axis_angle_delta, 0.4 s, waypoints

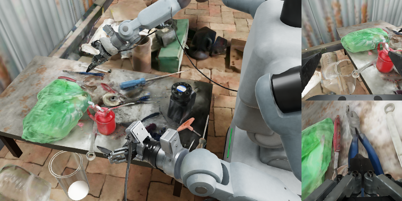R 769 -120 36, 63 37 -68, -8 -84 -54, 0. L 421 331 246, 93 -26 -26, -27 -96 -4, 101. Camera 169 717 859, 21 -66 -72, -95 -31 0

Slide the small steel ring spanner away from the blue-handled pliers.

right position: 0.1 0.0 1.2; rotation: -0.99 -0.07 0.13 2.5
